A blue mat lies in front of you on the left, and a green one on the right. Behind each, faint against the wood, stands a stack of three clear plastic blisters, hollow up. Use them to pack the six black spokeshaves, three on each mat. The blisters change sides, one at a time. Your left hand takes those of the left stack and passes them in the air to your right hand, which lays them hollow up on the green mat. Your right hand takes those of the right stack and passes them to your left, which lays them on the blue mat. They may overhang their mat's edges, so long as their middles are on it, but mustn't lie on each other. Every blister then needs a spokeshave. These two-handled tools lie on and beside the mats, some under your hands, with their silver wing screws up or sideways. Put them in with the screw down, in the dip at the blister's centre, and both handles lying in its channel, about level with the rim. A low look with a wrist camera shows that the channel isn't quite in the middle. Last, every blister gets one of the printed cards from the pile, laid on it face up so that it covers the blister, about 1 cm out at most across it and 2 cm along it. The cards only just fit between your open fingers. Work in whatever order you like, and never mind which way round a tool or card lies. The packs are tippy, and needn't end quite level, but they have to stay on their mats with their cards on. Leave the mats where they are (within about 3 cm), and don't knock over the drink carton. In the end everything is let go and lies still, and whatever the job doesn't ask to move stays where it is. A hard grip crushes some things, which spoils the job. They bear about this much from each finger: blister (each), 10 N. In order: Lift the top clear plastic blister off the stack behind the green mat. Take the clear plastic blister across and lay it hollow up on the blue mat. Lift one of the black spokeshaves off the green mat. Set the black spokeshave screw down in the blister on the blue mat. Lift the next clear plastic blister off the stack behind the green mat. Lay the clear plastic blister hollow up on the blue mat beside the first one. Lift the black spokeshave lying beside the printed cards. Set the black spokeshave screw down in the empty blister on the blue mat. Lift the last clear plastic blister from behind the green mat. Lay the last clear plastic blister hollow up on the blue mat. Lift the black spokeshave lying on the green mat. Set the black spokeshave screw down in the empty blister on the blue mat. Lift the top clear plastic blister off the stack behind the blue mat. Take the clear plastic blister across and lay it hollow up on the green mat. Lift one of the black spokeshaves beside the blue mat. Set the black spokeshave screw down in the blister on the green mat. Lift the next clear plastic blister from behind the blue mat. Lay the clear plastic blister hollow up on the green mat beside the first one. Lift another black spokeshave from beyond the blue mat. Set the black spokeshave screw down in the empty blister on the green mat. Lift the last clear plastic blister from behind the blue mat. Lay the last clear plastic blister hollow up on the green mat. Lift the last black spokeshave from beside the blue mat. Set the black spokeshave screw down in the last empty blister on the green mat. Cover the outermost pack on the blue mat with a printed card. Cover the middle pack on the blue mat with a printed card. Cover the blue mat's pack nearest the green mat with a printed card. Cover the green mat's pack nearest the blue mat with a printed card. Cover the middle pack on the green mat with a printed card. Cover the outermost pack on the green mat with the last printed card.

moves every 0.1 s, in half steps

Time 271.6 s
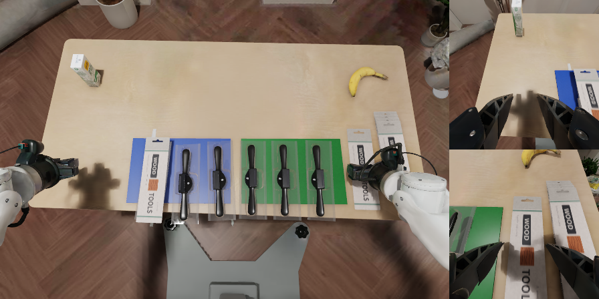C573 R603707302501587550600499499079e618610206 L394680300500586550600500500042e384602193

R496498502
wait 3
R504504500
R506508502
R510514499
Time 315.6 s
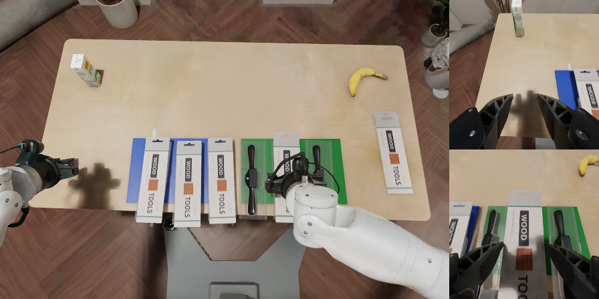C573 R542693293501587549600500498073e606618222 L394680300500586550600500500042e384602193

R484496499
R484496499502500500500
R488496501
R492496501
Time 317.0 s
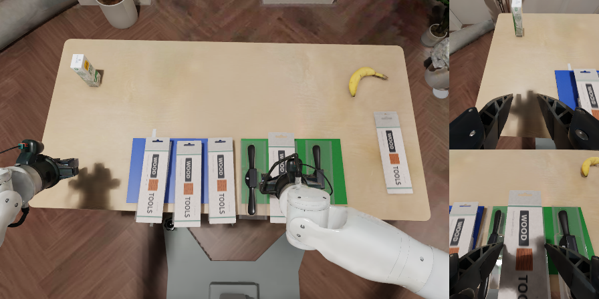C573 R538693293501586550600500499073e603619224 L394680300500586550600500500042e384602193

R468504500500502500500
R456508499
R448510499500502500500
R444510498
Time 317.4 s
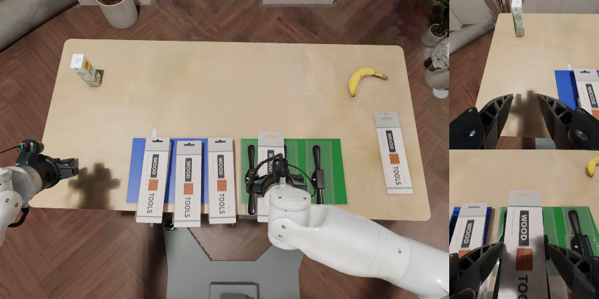C573 R530694293502586551600500497073e598621228 L394680300500586550600500500042e384602193

R446510497500502500500
R468508498
R474512498
R476518500
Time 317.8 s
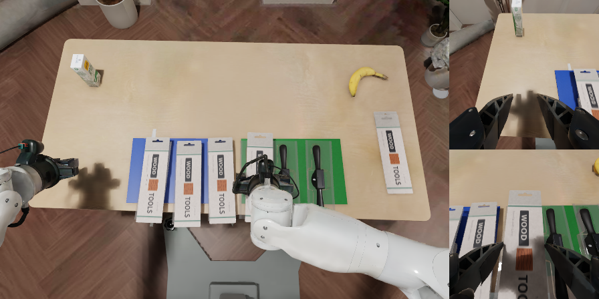C573 R522695293502586551600500496073e592623232 L394680300500586550600500500042e384602193

R480516497
R490520497
R494522498e487496509
R494520496e489494511
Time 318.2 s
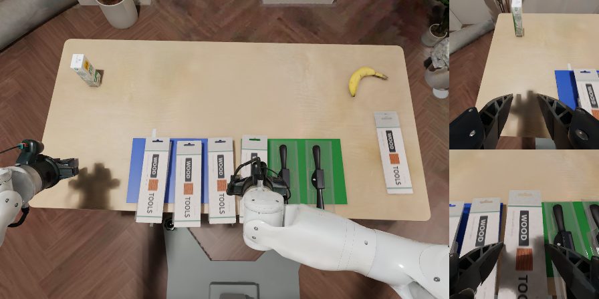C573 R520699292502586551600500496073e589624233 L394680300500586550600500500042e384602193

R500512502
R502512504
R502514500
R502514498
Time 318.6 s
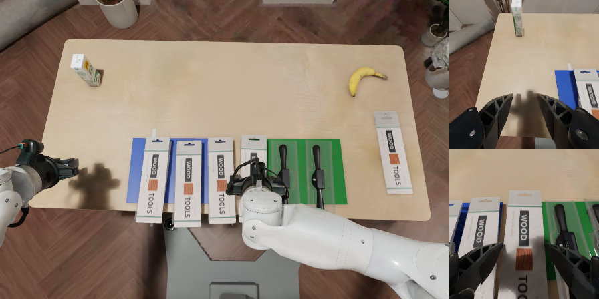C573 R519701293502586551600500496073e588624234 L394680300500586550600500500042e384602193

R502514498
R502514498
R502512498
R502508498e496494504
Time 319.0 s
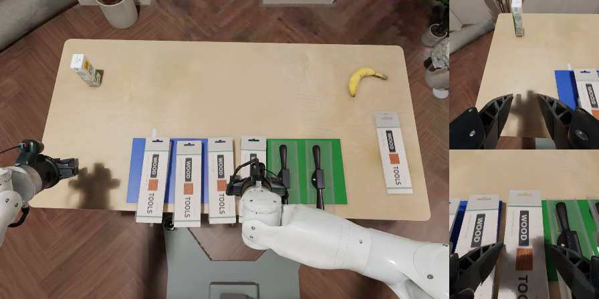C573 R519702292502586551600500496073e588625234 L394680300500586550600500500042e384602193

R502506498e496494504
hold
hold
hold
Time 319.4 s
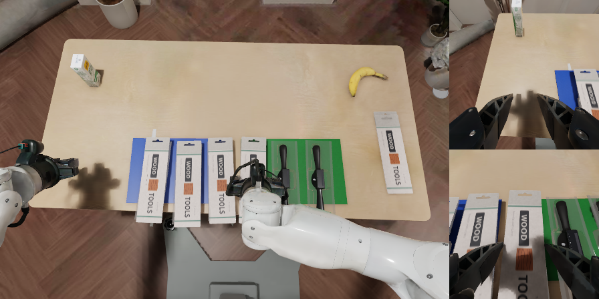C573 R519703292502586551600500496073e588624234 L394680300500586550600500500042e384602193

R502500502500502498514
R502500502500502498506
R500500500500500500505
hold
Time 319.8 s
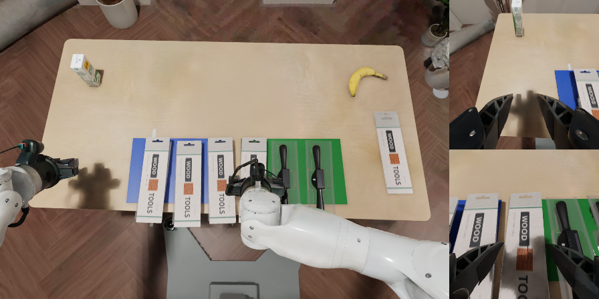C573 R519703293503586551600499496078e587624234 L394680300500586550600500500042e384602193

hold
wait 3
R500492500
R500484500
R508466503
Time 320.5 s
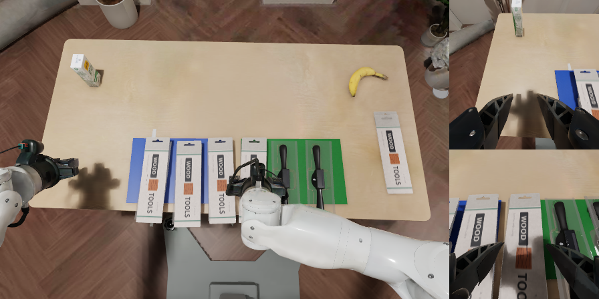C573 R520701292503586550600499495079e588623234 L394680300500586550600500500042e384602193

R514452505
R537436514
R553430517
R576426523
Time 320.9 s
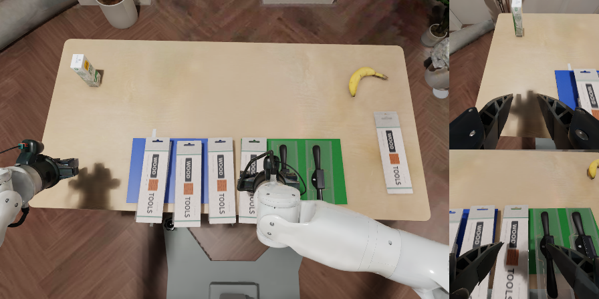C573 R528689294503587550600499496079e596617231 L394680300500586550600500500042e384602193

R586426525502498500500
R582438523
R572452521
R553466515
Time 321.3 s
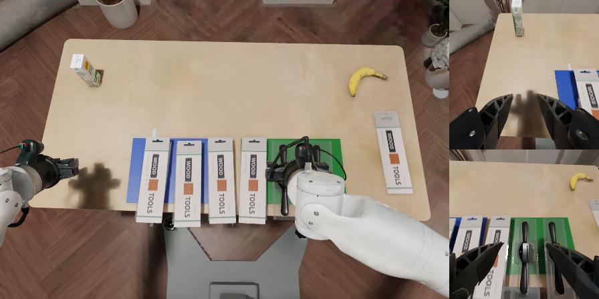C573 R543679297502586550600499497079e606610224 L394680300500586550600500500042e384602193

R553478515
R557488514
R561502516
R559510516
